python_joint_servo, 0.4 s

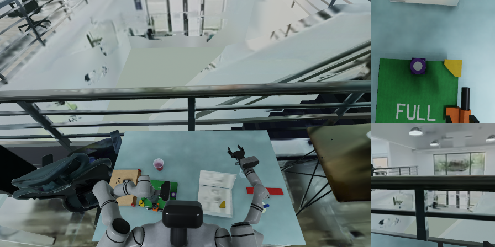R joints 10 116 -55 -87 -109 -51 122, 521 -323 222, 94 25 -23, 26 -97 -2, 64. L joints -46 -88 116 126 110 110 -172, 209 159 125, 2 -3 -100, -100 4 -2, 32. Camera -72 -48 1233, 62 4 -78, 2 -100 -3
right.servo_j([0.178, 2.021, -0.966, -1.521, -1.907, -0.886, 2.127])
right.gripper.move(0.064)
left.servo_j([-0.805, -1.533, 2.032, 2.197, 1.915, 1.927, -3.010])
left.gripper.move(0.032)

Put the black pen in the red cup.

left.servo_j([-0.843, -1.532, 2.120, 2.221, 1.914, 1.880, -3.071])
left.gripper.move(0.027)
